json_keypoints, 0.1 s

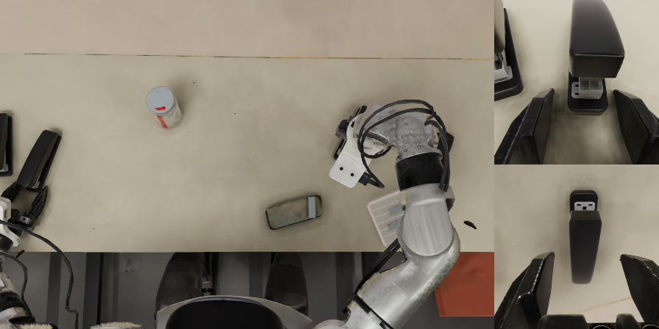R 337 -222 80, 12 -7 -99, 45 89 -1, 51. L 231 385 10, 87 -23 -44, -26 -97 0, 43. Camera 153 -2 855, 16 -3 -99, 3 -100 3
{"right": {"points": [322.9, -214.1, 198.6, 321.1, -253.8, 80.0, 353.1, -190.5, 79.5]}, "left": {"points": [127.0, 412.3, 62.3, 223.3, 354.2, 9.8, 239.5, 415.2, 9.9]}}

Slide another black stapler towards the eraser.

{"right": {"points": [322.3, -215.9, 197.5, 319.7, -256.9, 79.2, 352.4, -193.2, 78.1]}, "left": {"points": [119.1, 414.0, 82.8, 215.6, 355.8, 30.7, 231.6, 417.5, 30.4]}}
